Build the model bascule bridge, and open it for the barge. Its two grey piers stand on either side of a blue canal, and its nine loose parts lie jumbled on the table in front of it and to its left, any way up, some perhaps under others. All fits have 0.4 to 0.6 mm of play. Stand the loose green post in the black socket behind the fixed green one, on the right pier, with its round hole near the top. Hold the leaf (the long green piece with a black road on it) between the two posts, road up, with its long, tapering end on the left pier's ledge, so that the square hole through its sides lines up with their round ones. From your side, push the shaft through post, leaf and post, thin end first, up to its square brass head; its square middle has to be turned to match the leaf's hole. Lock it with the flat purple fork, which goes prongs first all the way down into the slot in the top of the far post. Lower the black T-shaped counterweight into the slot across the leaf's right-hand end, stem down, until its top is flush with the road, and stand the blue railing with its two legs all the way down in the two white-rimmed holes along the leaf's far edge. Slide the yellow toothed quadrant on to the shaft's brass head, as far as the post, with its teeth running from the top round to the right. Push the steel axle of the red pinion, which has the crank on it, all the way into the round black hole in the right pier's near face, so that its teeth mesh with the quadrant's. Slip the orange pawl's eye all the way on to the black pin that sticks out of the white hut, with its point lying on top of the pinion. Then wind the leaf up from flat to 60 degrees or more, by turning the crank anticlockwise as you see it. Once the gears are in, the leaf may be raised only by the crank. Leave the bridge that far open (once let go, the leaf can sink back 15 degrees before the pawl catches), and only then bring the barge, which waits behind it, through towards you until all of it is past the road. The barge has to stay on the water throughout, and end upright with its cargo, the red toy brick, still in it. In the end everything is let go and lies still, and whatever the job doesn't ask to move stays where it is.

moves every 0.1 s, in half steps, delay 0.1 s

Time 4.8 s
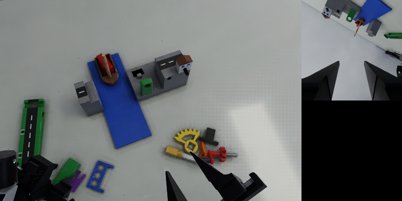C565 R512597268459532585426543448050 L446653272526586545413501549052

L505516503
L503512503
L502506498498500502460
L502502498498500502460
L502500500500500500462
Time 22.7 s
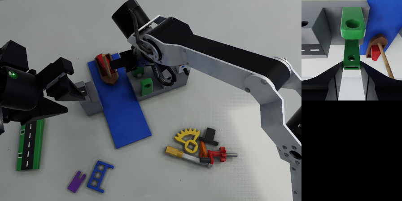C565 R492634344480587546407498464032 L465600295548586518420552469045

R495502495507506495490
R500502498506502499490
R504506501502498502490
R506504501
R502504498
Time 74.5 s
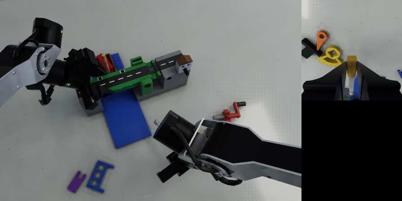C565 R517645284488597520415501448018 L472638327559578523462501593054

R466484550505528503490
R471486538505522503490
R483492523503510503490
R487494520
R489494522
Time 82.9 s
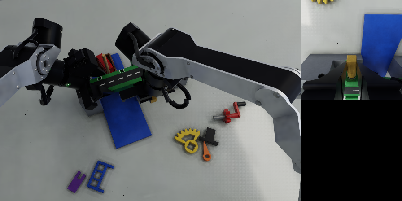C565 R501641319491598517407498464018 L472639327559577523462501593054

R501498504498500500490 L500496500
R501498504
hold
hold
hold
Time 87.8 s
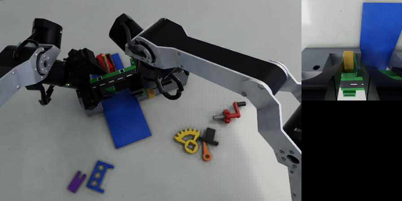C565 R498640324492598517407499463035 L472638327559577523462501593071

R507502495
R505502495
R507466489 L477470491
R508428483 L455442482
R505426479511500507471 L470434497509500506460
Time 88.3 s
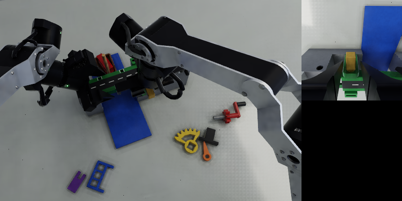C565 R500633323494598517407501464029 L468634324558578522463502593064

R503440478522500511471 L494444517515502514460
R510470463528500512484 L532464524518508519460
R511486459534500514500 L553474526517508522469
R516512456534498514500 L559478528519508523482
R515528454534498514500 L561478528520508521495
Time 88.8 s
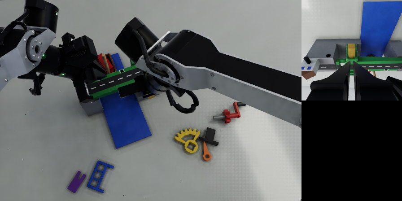C565 R501628318483588544406500465005 L475625330545584531468482593005

R514556466524498510500 L550490534517506514500
R509576477517496506500 L538502539514504509500
R507560489510498502500 L522508530508502508500
R507536489 L516516537507500506500
R502514492 L514522548507502506500
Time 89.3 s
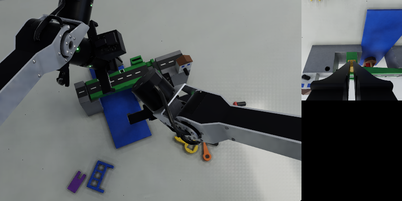C565 R503639314479582554407500464005 L481626338539584538472471592005

R497502497 L508518537505502505500
R497502497 L511520533503502505500
R497502495 L511518533505500503500
R499502496 L512514536507500504500
L507512522
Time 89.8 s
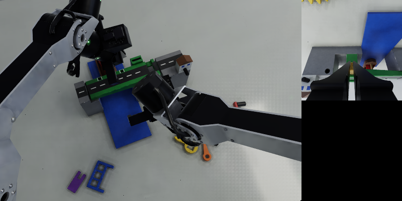C565 R503639314479581554407500464005 L483629345536584541473467591005

L509514516
L509514514
L509514512
L509514512
L508512512
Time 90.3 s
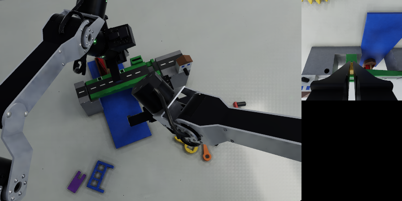C565 R503639314479581554407500464005 L484633348536584541474467591005

L508512512
L509512512
L506508508
L505502505
L503500503
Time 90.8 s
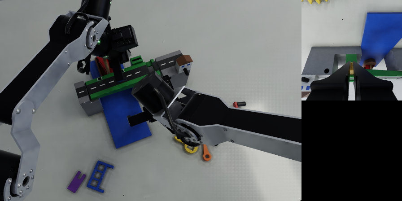C565 R503639314479581554407500464005 L485635350536584541474467591005

hold
hold
hold
hold
hold
hold
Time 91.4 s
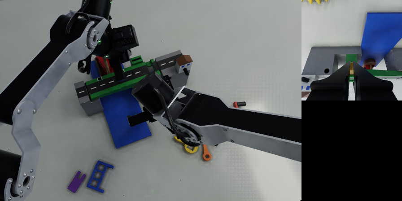C565 R503639314479581554407500464005 L485635350536583542474466590005

hold
R498500510 L503500495
R496500518 L505500489
R498500518 L505502485
R498500516 L505500485
R500502510 L505496487
R500504508 L505498487
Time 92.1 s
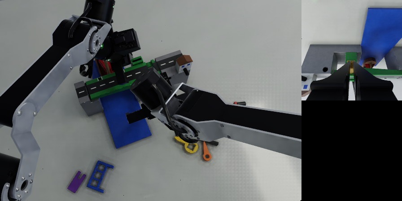C565 R502639316479581554407500463005 L486635348536583542474466590004

R500502508 L505500489
R500500510 L504502491
R500500510 L498502498
R500502510 L496502501
R502502509 L493500505500500502500
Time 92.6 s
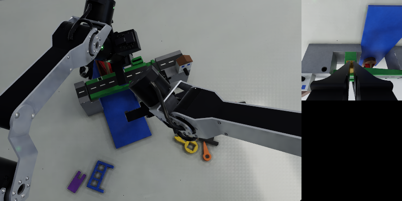C565 R501639317479581554407500463005 L486635348536583543474465590004

R503500507 L491500510
R503498507 L494500507
R503498507 L495502503
R503498507
R503498507
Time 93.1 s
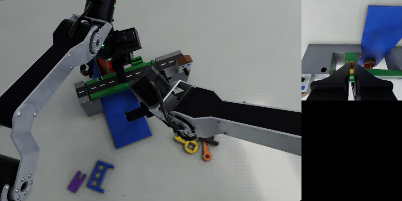C565 R501639317478582553407500462005 L487635349536583543474465590004

R501500504
R501500504
R501498504
R501498504
R501498504
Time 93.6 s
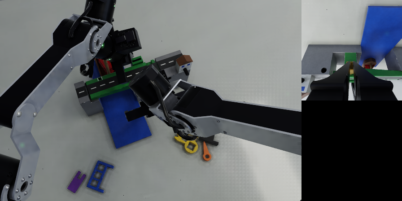C565 R501639317479582553407500463005 L486635348535583542474465590004

R501498504
R501498504
R499498504
R499498504
R501498504
R510478474502500500537 L484464498
R521456445504498501537 L468428497
R522450431510484500524 L459424481494490499531
R517458432516472500506 L463426463490482498531
R513482454511480498500 L483458467492488498517
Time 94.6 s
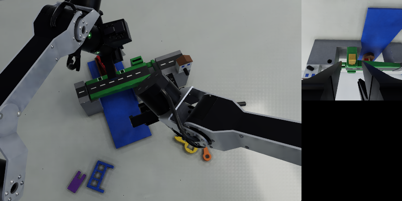C565 R505630311474577559410503457041 L479624345533586539469470590032

R511484459510480500500 L487478458488486499500
R512480458515474499500 L485490439480478499500
R514484458511478498500 L488496444482484500500
R511482459513478499500 L487498442485484501500
R512480458516474500500 L484502433483480502500
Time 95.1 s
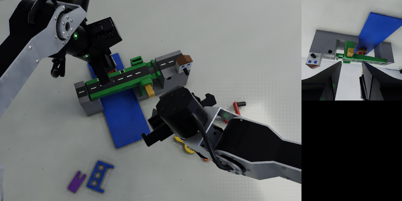C565 R508625305465569564417509445041 L475622334528590533456482588034

R511484459512478501500 L487506438485484503500
R511484459512478501500 L486512437485484503500
R510482457515476499500 L483520431483480502500
R510484457513476499500 L481522430483482502500
R509484459513474499500 L481522430485482503500
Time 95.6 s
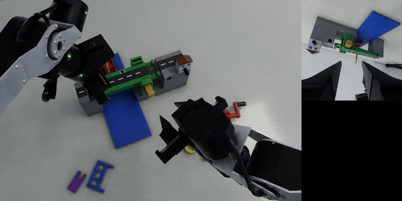C565 R511619299455559567426518435041 L470625318522595523442493581034

R509484459514474501500 L479524428485480505500
R511482459514476501500 L479526428487482505500
R512484458512476501500 L481526428487482503500
R509484459512476501500 L479526428487482503500
R511484459515474499500 L478526427487482505500
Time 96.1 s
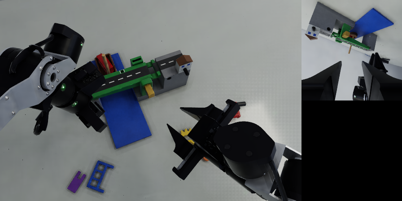C565 R513612293443549566438527426041 L464631301515598514428501570034

R507494471508482500500 L488516454493490505500
R507494471508484500500 L488518452493490505500
R508492467511480498500 L485522441491486504500
R511486461513476499500 L478526427488484506500
R509494471506484499500 L486516452493490505500
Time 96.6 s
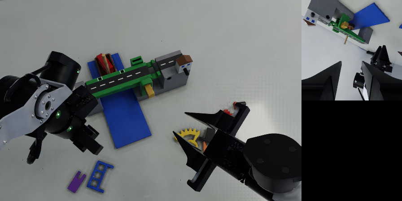C565 R515607288433541562449536422041 L460636287510599507420504560034

R508496473506484499500 L488516454493490505500
R509496469511480498500 L483520447493486505500
R511494468511480498500 L481522438490486506500
R511498472507484497500 L484518451493490505500
R506504481503490497500 L491522467495494503500
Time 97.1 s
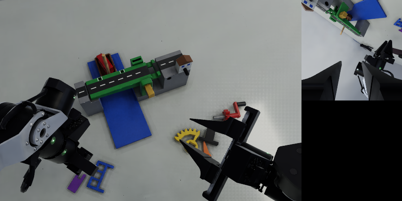C565 R517603283426534558458544420041 L455641275505600500414504551034

R501510486498494498500 L495526478498494502500
R499516487497494497500 L496526483
R499516487497494495500 L497522485500496502500
R500514490497496495500 L499518487
R500512490497496497500 L500516490
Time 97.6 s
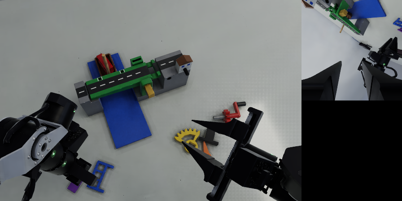C565 R517603283426535557459544420041 L454646272504600499412504548034

R500510492 L498514491500498502500
R499508494 L498514491
R499504496 L500514492
L500510492
L501506496
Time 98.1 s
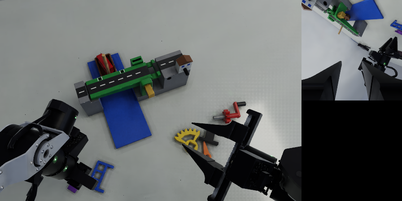C565 R517604282425536556460543419041 L454648270503600498412504547034

hold
hold
hold
hold
hold
hold
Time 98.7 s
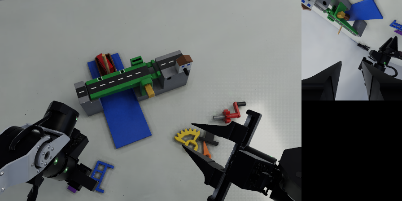C565 R517604282425536556460543419041 L454649270503600499412503547034

hold
L500514500498498500500
L500524500
L500528498
L501526496
L501518496
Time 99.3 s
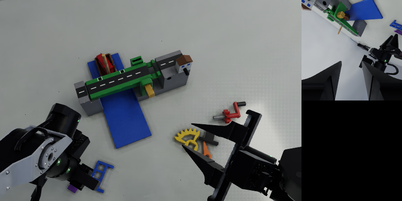C565 R517604282425536556460543419041 L454653271503600499412503547034

L501514496
L500514498
L500516498
L500518498
L501514496
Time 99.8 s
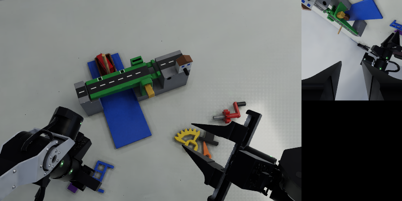C565 R517604282425536556460543419041 L454656271503600499412503547034

L500508498498500500466
L500504498500500500466
L500502500500500500477
L502502500500500500477
L502502500500500500477
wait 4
R482510514 L502472500
R463520528 L502442500498498498490
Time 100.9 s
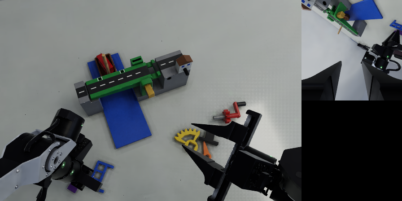C565 R515604283424534556460543419041 L454655269503600497412504546023

R468524525 L502444500
R467532527 L513450515495490493490
R457530535 L521456517486480489490
R470526526 L529460525481476485490
R489518514 L533466528479474483490
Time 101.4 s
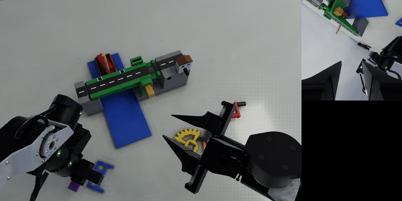C565 R507610289425536555461543418041 L459646271511599490408514536023

R499504506 L534472530477472483490
R501498504 L533472528477472483490
R501498504 L533472528477472483490
R499498504 L535470528477472483490
L534472530477472483490
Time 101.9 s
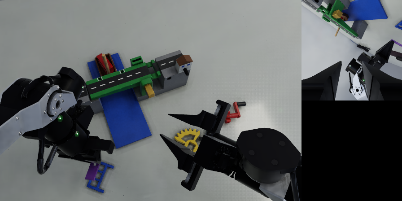C565 R507610289425536555461543419041 L469640277530592475406533508023

L532472530477472483490
L533472528477472485490
L533470528477472485490
L533470528477472483490
L533472528477472483490
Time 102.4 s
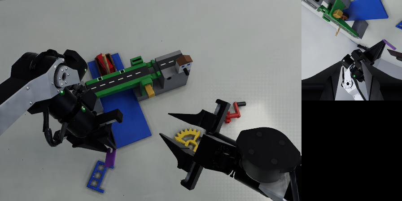C565 R507610289425536555461543419041 L479634283551580467414545478023

L533472528477472483490
L533472528479472483490
L531470527479472483490
L531470526477472483490
L533470526477472483490
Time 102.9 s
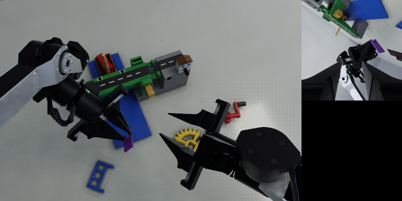C565 R507610289425536555461543419041 L488628289570563467431550448023

L534472524479474483490
L519482515490486490490
L517482514490486491490
L523478517486482489490
L521480517490484490490
